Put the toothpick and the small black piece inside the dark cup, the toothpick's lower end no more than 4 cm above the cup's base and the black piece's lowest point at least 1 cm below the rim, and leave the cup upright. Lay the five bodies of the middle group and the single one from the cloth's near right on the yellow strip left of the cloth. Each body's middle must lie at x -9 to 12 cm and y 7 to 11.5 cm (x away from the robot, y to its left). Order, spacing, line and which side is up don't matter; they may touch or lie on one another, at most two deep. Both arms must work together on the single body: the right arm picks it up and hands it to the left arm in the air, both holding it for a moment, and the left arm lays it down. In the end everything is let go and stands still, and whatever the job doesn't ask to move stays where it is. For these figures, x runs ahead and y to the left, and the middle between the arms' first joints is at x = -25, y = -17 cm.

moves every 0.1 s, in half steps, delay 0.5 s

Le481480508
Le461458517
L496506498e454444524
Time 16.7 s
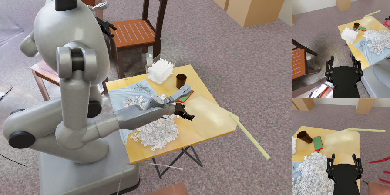C546 R556733448570560540548503412070e438693388 L454700583580560493491500400069e358676522

L495506496e468458517
L495506496
L499504498
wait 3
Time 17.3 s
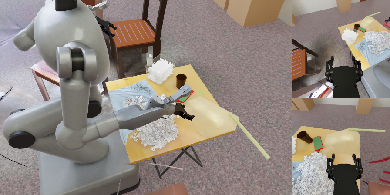C546 R556733448570560540548503412070e438693388 L454700584581559493492500400069e353670524

hold
R492508527497496507460 L507524481500498507460
R482514556495490511460 L514548464500494514460
R477516591494484516462 L522574439497492521460
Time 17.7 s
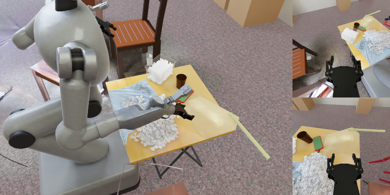C546 R556733448570560540548503412070e438693388 L454700583580560493491500400069e351668525

R473522606492482520481 L527588429496490527474
R473520617493482522492 L532594418495488528486
R472520618491482523500 L533592417495490525495
R474526612490482521500 L535590416495490525500e529532500
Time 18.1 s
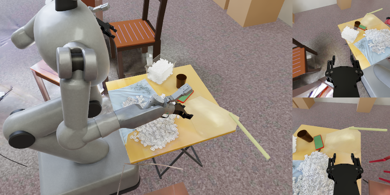C546 R554734451567562540549503413050e440693390 L455704582578563495493501400049e351668524

R478532607492482520500e571494555 L537590419496490527500
R490548577496488512500e554492536 L537590422495490525500
R502556549497494502500 L537590429497490524500
R503558522 L529582444496494515500
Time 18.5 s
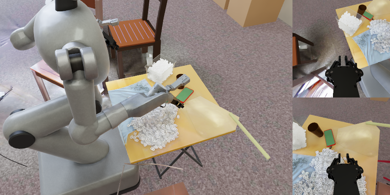C546 R548740471551574543559507419023e449695399 L459723569564577500502499400015e353670521

R503548512 L527572455496498505500
R504526502 L511562478
R499508503e515498490 L507532488e510508490
Re515498487 L502526499
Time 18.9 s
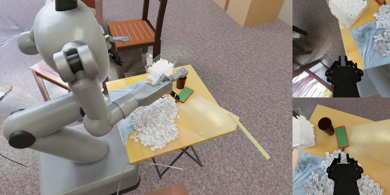C546 R544747489538581545565510425023e460694408 L463740556549587503510498400014e359677521

R505500497 L504516499
L501510497
hold
hold
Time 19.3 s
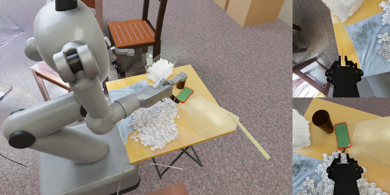C546 R544756492537582544565510425023e462694410 L467756547542591503513498401014e367684516

hold
hold
hold
hold
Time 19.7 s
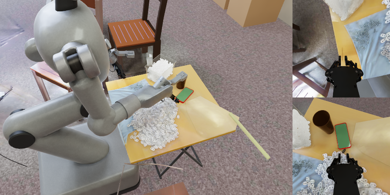C546 R545756492538582544566510425023e463694409 L468759547542591503513497401014e367684516

hold
R510512508500512500500 L511512502500508500500
R518522516502524499500 L521526503501516502500
R515526519503524501500 L516528506503512501500
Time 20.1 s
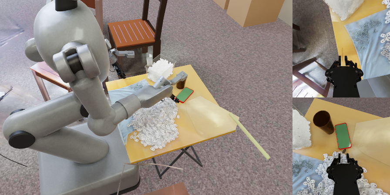C546 R545756492538582544566510425023e463694410 L468759547542591503513497401014e368684516

R511528509503522501500 L509526503
R509522503502512499500e512496504 L501516502
R503514505e524496486 L500506500
R508508494 L497508499498498501491
R506504498 L497512499499498503491
R502504496497502499500 L497510499
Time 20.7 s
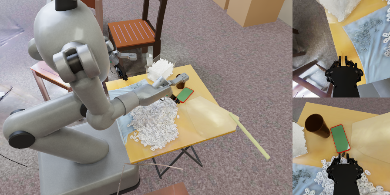C546 R548759494544581539556510418023e461693416 L471762547542591501506498400014e370685520

R503502493496504498500 L497506495
R503502491493506497500e510498493 L495506496498500501505
R502502489491508497500e513498494 L495506496498500501505
R505502487486506497500 L495506496498500501505
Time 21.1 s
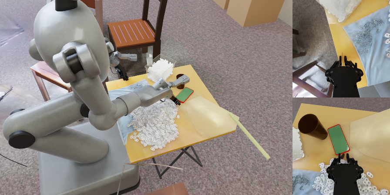C546 R549763494546580537552510415023e463693416 L472764548543590501506498400010e370686520

R507502488487506502500 L495506496498500501505
R506502491490502510500 L493506497498500501505
R509502489492500513500 L493506497498500501505
R504502492489500522500e551480518 L492506496497500502505
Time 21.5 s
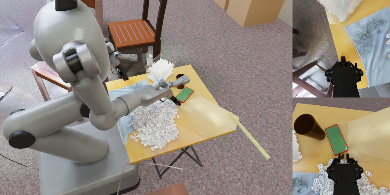C546 R550763492549581533548506413023e464693416 L472765548543590502506499400001e371686520

R499502498482502534500e567466539 L492506496498500504505
R502504499476500540500 L493506497499500503505e502502492
R502504499475500546500 L493506497e500502490
R500504500483500531500 L493506497
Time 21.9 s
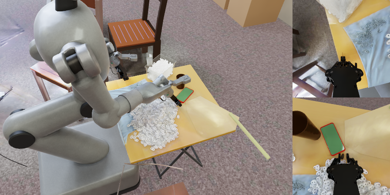C546 R551763490547585524546500411023e468691419 L472765548543590502506499400001e371686520

R499504498491500516500 L493506497
R499504498497500507500e523482501 L493506497
R498504497e514492493 L493506497498500501505
R500504493 L493506497498500501505
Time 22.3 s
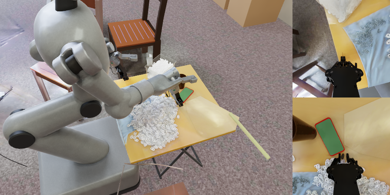C546 R551764490525596513545500411021e479684427 L472765548543590502506499400001e371686520

R498504494 L493506497
R498504494 L493506497
R496504498 L493506497
R496504498 L493506497
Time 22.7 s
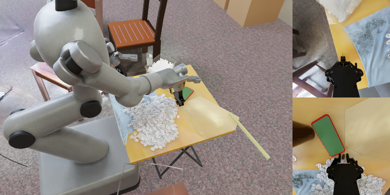C546 R551764490513599508545501411021e488676434 L472765548543590502506499400001e371687519

R496504498 L493506497
R496504498 L493506497
R496504498 L493506497
R496504498 L493506497
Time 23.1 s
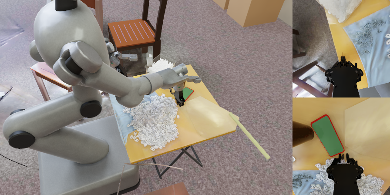C546 R552764490514599507545500411021e489676434 L472765548543590502506499400001e371687519

R496504498 L493506497498500501505
R496504498 L493506497498500501505
R494502499 L492506498
R492500503 L492506498
R492504503500500500486 L492506498
R494506502500498500486 L492506498499500503505
R496506501500498500490e510496490 L492506498
Re513494491 L493506497
R499480498 L493490497
R498456501 L493474497
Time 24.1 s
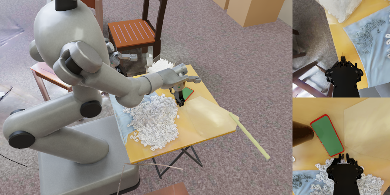C546 R551764490514599507545500411019e488676433 L472765548544590501506499400001e371687519

R504422517508494494490 L504456495
R505402525514486488490 L510450493
R508400533518480480504 L513452491
R515404533518474473500 L517458489
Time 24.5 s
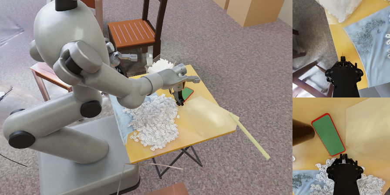C546 R550764489514599506546499411011e489676432 L472764548543590501506498400001e371686519

R512434567519472475500 L513476494
R515464589519472475490 L507488500
R519484603519474475490e551454504 L501496502e505504489
R522496601518474476504e546452517 Le504504488
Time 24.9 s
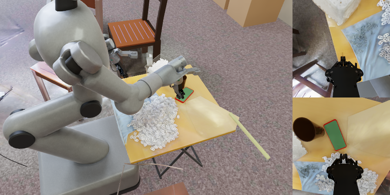C546 R550752492516598511549502413011e488679427 L472758546542591501506498400001e371686519

R523500588513476477500 L503496501
R518498587514480481500 L502496503
R511498573508490490490 L501498504
R509498557
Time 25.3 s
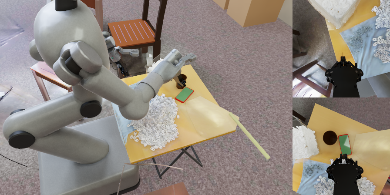C546 R553739504529591529565503424011e492678419 L474753544542591501506498400001e371686520

R505494535502498499504
R501490516
R501492504
R501494504
